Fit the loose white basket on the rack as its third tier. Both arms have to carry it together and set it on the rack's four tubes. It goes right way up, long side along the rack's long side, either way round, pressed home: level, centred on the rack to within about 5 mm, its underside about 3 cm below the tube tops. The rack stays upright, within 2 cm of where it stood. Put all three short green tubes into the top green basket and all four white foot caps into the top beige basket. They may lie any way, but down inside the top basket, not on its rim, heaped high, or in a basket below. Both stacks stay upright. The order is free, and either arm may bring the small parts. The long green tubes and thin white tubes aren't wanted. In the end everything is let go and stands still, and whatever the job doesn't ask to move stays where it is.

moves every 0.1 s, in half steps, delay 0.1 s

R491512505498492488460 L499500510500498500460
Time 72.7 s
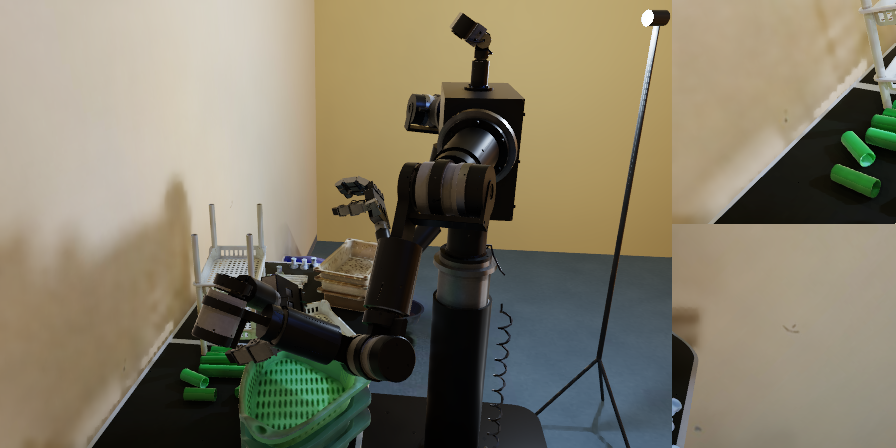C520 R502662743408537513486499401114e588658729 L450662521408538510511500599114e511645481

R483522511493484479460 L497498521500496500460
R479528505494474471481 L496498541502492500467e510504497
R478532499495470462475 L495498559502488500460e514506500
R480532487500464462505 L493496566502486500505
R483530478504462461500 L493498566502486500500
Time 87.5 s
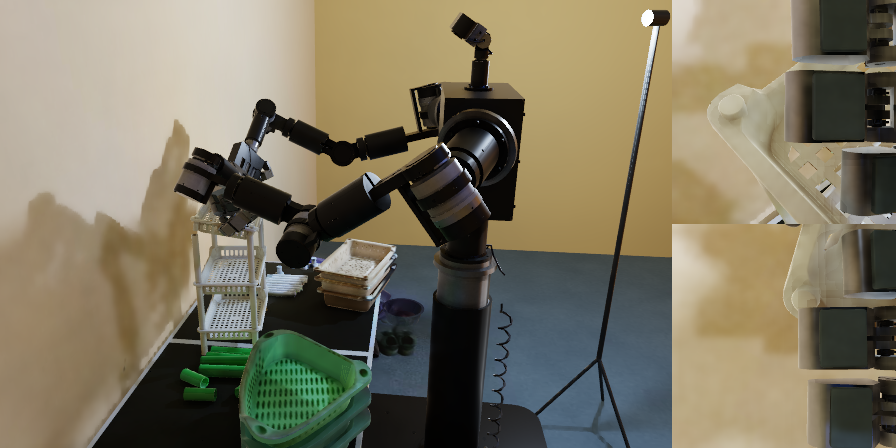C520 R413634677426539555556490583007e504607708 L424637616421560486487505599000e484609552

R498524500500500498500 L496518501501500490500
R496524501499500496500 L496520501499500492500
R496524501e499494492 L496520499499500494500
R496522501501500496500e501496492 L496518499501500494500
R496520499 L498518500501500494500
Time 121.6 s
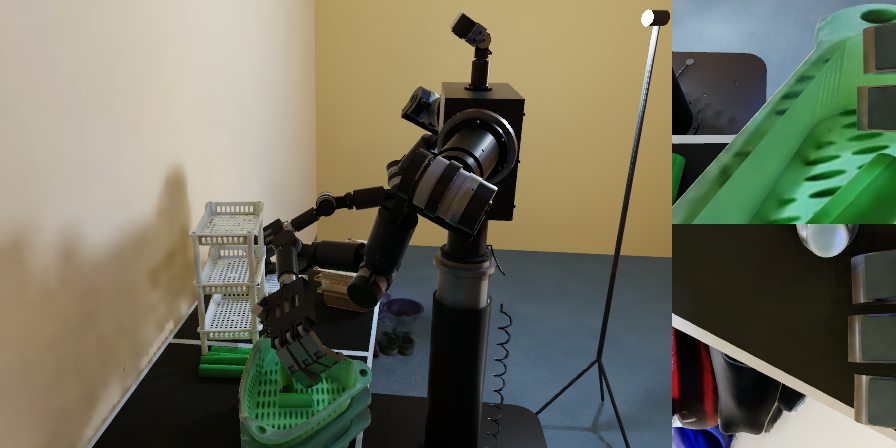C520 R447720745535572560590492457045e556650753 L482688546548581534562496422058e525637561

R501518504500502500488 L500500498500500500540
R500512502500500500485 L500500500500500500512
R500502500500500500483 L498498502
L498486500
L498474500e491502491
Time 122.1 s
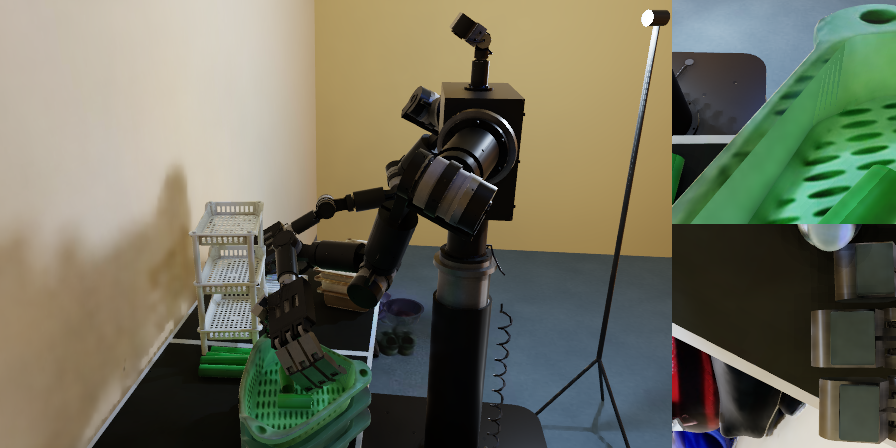C520 R448723745536572559590491456016e556650752 L482688545548581534562496422098e524637561

L496450503e487500494
L494430501
R500482500 L477420493
R500462500 L462418487
R500454502 L436428479
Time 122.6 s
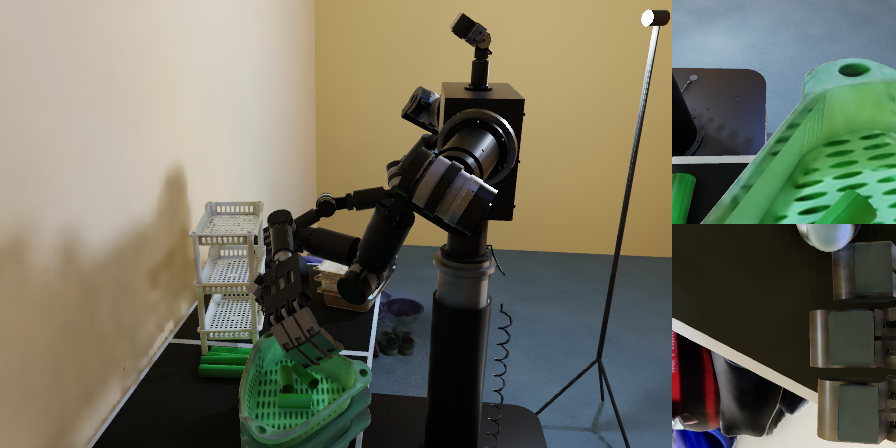C520 R447719745536572559590491456015e556650752 L478669545549580534562495421098e517634561

R500450502 L419442471
R502472502 L421460473e442456506
R500494502 L430472478e453458507
L464484487
L492496497
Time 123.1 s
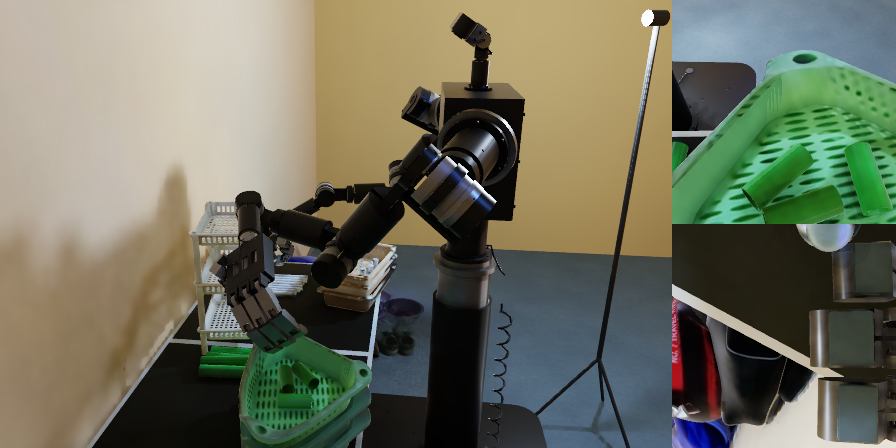C520 R447712745535572560590492456015e558649755 L460658539547582533562497422098e505626561

hold
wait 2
R520480487498486502500
R541460474499472504500
R560446465499460504500
R571434461499452504500
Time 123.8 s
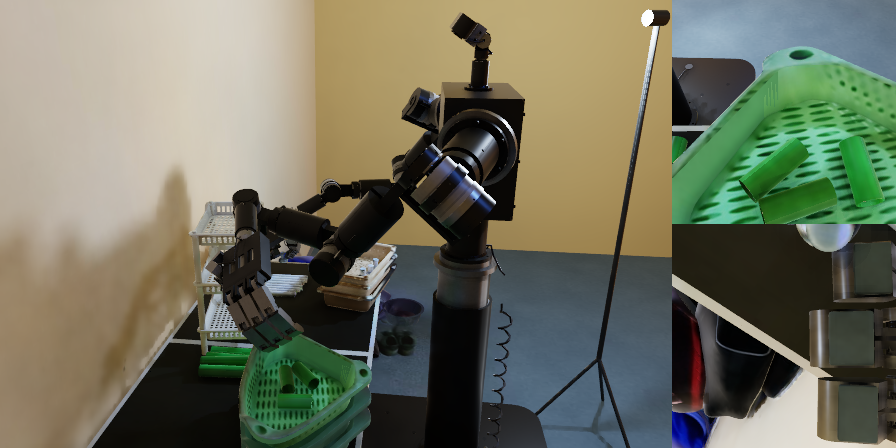C520 R454704740521573565597494474015e563644765 L460659539547582533562496422098e504625561

R582430456497448505500
R584426453497446507500
R590434451497446505500
R593440446495446505500
R595454444494446503500
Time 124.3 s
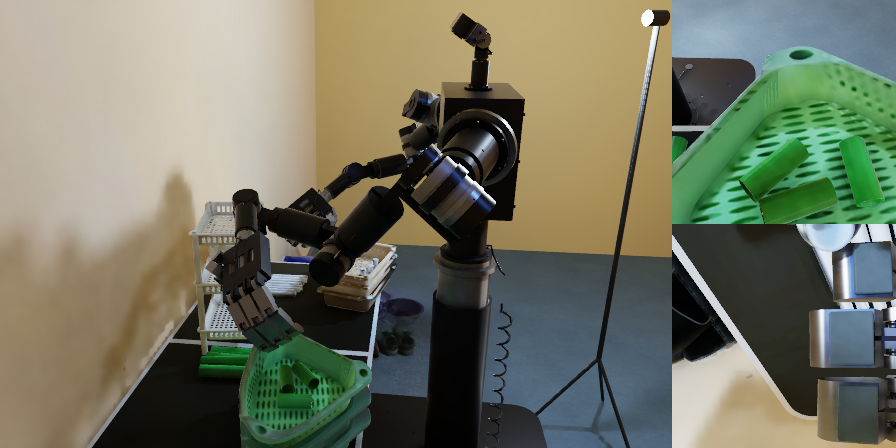C520 R474687728484573566598501522015e573627787 L460659539547582533562496421098e504625561

R599466441494446501500
R595494442494446503500
R591522446494446503500
R580550454496448503500
R569570460496450503500e499532482
